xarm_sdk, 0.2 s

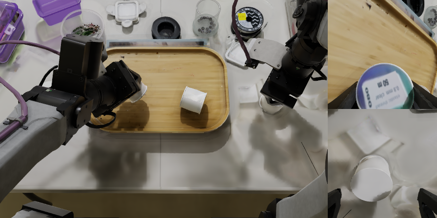R 304 -245 75, 4 -1 -100, 86 -52 4, 81. L 299 79 88, 52 -39 -76, 30 -75 58, 46. Camera -2 2 704, 37 0 -93, 0 -100 0
right.set_servo_cartesian([304.3, -244.6, 75.2, 178.0, -0.7, 58.9])
right.set_gripper_position(764)
left.set_servo_cartesian([299.0, 79.1, 88.1, 142.6, -16.0, 33.7])
left.set_gripper_position(441)

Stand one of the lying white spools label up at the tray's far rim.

right.set_servo_cartesian([298.1, -242.7, 74.1, 179.4, 0.1, 59.9])
right.set_gripper_position(758)
left.set_servo_cartesian([341.0, 69.1, 114.6, 143.2, -38.2, 23.8])
left.set_gripper_position(324)
